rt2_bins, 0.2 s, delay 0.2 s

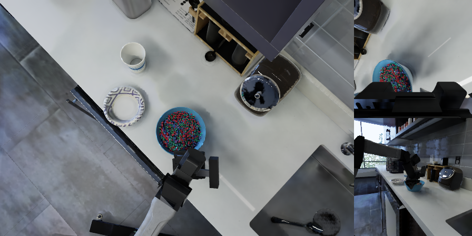R 438 -141 223, 46 -20 -87, -88 -23 -41, 38. Camera 386 -134 1178, 19 4 -98, 19 -98 0

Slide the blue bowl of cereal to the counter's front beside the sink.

0 128 129 128 129 129 127 213
